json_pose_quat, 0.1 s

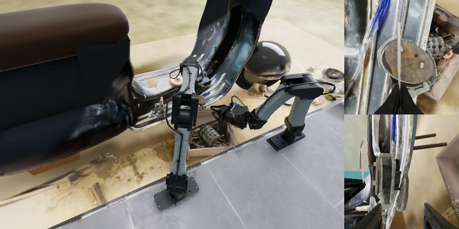R 288 -32 31, 93 28 -24, -18 -23 -96, 45. L 381 31 88, 7 -37 -93, -99 -17 -1, 3. Camera -217 462 769, 59 -28 -76, -43 -90 0
{"right": {"position": [0.288, -0.032, 0.031], "rotation": [0.463, -0.670, 0.415, -0.405], "gripper": 0.045}, "left": {"position": [0.381, 0.031, 0.088], "rotation": [0.121, 0.749, -0.634, 0.148], "gripper": 0.003}}

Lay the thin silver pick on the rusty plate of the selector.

{"right": {"position": [0.281, -0.034, 0.030], "rotation": [0.461, -0.684, 0.401, -0.398], "gripper": 0.046}, "left": {"position": [0.375, 0.024, 0.094], "rotation": [0.134, 0.740, -0.642, 0.152], "gripper": 0.000}}
